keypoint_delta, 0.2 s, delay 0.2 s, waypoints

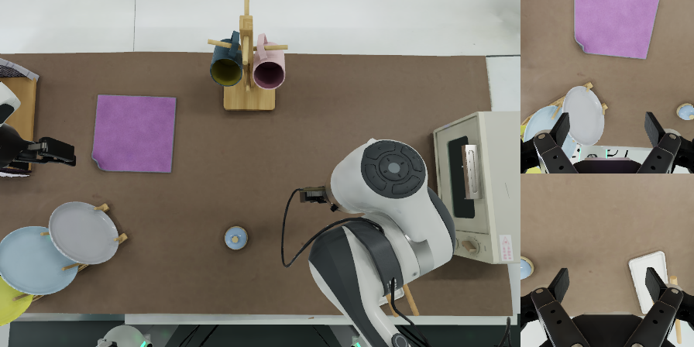R 168 660 20, 6 100 -5, 100 -5 4, 87. L -398 555 81, 2 100 -9, 100 -1 7, 88. Camera 875, 1 99 11, 100 -1 0

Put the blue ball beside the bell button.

R456525471496498505496501501
